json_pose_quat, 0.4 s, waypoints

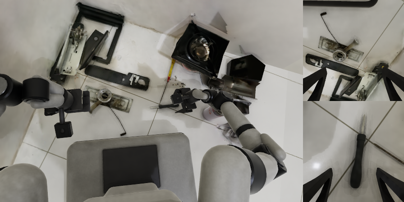R 339 -226 41, -11 56 -82, 98 19 -1, 70. L 303 180 276, -1 -3 -100, -3 100 -3, 89. Camera 142 -18 937, 24 -10 -97, -9 -99 8
{"right": {"position": [0.339, -0.226, 0.041], "rotation": [0.235, -0.609, -0.734, -0.189], "gripper": 0.070}, "left": {"position": [0.303, 0.180, 0.276], "rotation": [0.006, 0.016, -1.000, 0.013], "gripper": 0.089}}

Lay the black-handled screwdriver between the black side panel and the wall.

{"right": {"position": [0.345, -0.225, 0.024], "rotation": [0.233, -0.609, -0.734, -0.189], "gripper": 0.046}}
